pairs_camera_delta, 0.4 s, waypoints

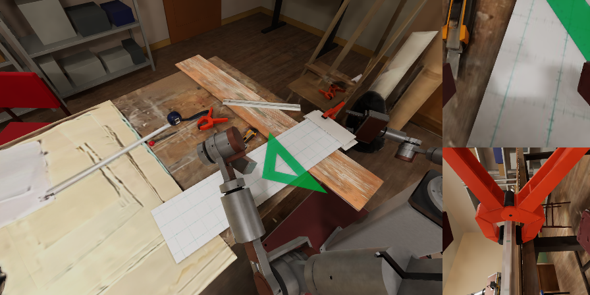R 599 -137 1016, -90 -36 25, -4 64 77, 84. L 84 38 799, 41 8 91, 77 51 -39, 83. Camera 725, 0 -61 -79

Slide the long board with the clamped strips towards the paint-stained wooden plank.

R: position x=+1 y=+1 z=-1 rotation rx=+0.2 ry=-0.4 rz=+0.0 grip=+1 | L: position x=+0 y=-2 z=-4 rotation rx=+0.0 ry=+0.1 rz=-0.1 grip=+1
